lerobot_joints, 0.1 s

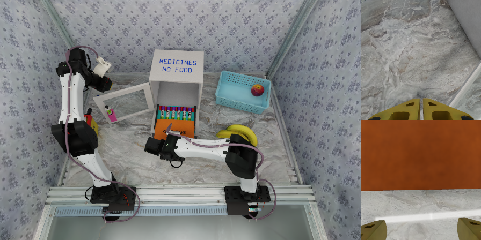R joints 71 109 82 -57 19 74, 172 33 89, 34 -2 -94, -6 -100 0, 54. L joints 10 109 116 -72 23 37, 445 330 264, 46 -29 -84, -51 -86 1, 0. Camera -161 -1 978, 50 0 -86, -1 -100 0
{"right_j1.pos": 71.3, "right_j2.pos": 109.1, "right_j3.pos": 81.8, "right_j4.pos": -56.9, "right_j5.pos": 18.9, "right_j6.pos": 73.7, "right_grip.pos": 58, "left_j1.pos": 9.8, "left_j2.pos": 108.7, "left_j3.pos": 116.4, "left_j4.pos": -71.8, "left_j5.pos": 22.5, "left_j6.pos": 37.0, "left_grip.pos": 0}

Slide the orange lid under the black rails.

{"right_j1.pos": 71.3, "right_j2.pos": 109.1, "right_j3.pos": 81.8, "right_j4.pos": -56.9, "right_j5.pos": 18.9, "right_j6.pos": 73.7, "right_grip.pos": 59, "left_j1.pos": 9.7, "left_j2.pos": 108.0, "left_j3.pos": 116.5, "left_j4.pos": -71.8, "left_j5.pos": 22.7, "left_j6.pos": 37.8, "left_grip.pos": 0}
